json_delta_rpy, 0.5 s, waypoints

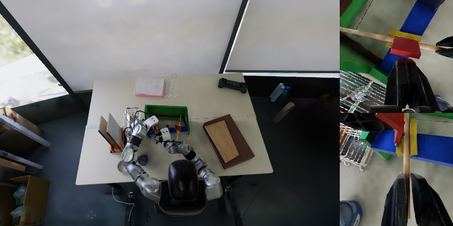R 327 111 89, 61 44 -66, 38 -89 -25, 6. L 369 157 122, 22 -36 -90, -83 -55 2, 0. Camera -99 42 1175, 49 0 -87, -3 -100 -2

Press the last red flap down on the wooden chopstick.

{"right": {"position": {"x": -0.7, "y": -1.7, "z": -5.9}, "rotation": {"roll": -0.4, "pitch": 0.3, "yaw": -0.1}, "grip": 0.00}, "left": {"position": {"x": 17.1, "y": -17.9, "z": -2.8}, "rotation": {"roll": 0.4, "pitch": -1.8, "yaw": 2.0}}}
